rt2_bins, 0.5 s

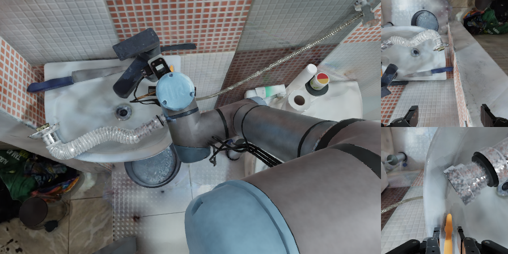R 538 -49 7, 42 1 -91, 9 100 5, 27. L 378 345 432, 50 -1 -86, 2 100 1, 88. Camera 190 -33 776, 28 -8 -96, -11 -99 5

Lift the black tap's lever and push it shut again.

0 109 126 184 131 129 111 176 128 128 128 128 128 128 0
